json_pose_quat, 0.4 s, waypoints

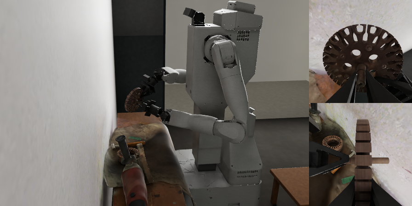R 436 -83 285, 67 54 -50, 71 -66 25, 17. L 446 -21 256, 75 -63 21, -42 -21 88, 17. Camera 547 1797 919, -10 -93 -34, -99 11 0
{"right": {"position": [0.436, -0.083, 0.285], "rotation": [0.097, -0.767, -0.403, -0.489], "gripper": 0.017}, "left": {"position": [0.446, -0.021, 0.256], "rotation": [0.616, 0.613, 0.133, 0.476], "gripper": 0.017}}

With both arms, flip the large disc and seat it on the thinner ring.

{"right": {"position": [0.438, -0.040, 0.355], "rotation": [0.013, -0.674, -0.492, -0.551], "gripper": 0.000}, "left": {"position": [0.453, 0.011, 0.318], "rotation": [0.664, 0.468, 0.129, 0.569], "gripper": 0.000}}
